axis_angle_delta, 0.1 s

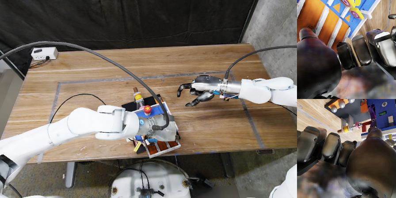R 466 -159 194, -15 62 -77, -80 -53 -27, 42, tips -21 -140 240, -20 -191 241, 3 -143 142, 23 -147 143, 40 -148 124. L 303 -38 194, 30 6 -95, 26 -97 2, 66, tips -51 130 234, -51 207 234, -19 151 138, 1 153 133, 18 163 120. Camera 34 36 875, 55 -5 -83, -10 -100 0

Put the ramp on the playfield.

right position: 0.0 0.0 0.0; rotation: 0.44 -0.87 0.20 0.1; gripper: 4.4; thumb: 0.0 0.0 0.0; index: 0.0 0.1 0.0; middle: 0.0 0.0 0.0; ring: 0.0 0.0 0.0
left position: -0.1 0.5 -0.1; rotation: 0.47 0.67 -0.57 0.8; gripper: 7.3; thumb: -0.1 -0.2 0.0; index: -0.1 0.2 0.0; middle: 0.0 0.0 0.0
